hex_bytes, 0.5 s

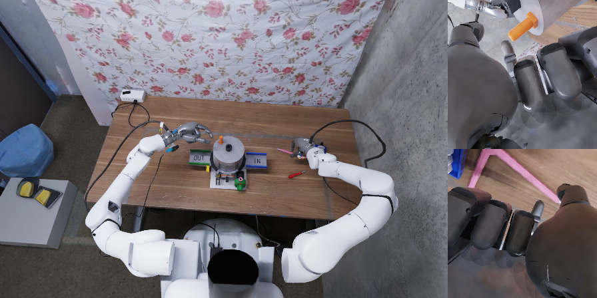R 395 1185 686, -4 100 -1, -32 -2 -95, 26, tips -58 -146 228, -56 -180 230, -21 -142 134, -1 -145 130, 17 -145 120. L -41 992 641, 83 37 -41, 30 33 90, 28, tips -77 148 215, -76 186 216, -35 150 115, -15 151 116, 7 157 113. Camera 1264, 2 86 51, 100 -2 0

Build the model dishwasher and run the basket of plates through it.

8BC7AA89D81682C82DBB8800800800800800800800800800800800800800800800800800800800800800AFF800800800800800800800800800800800800800800800
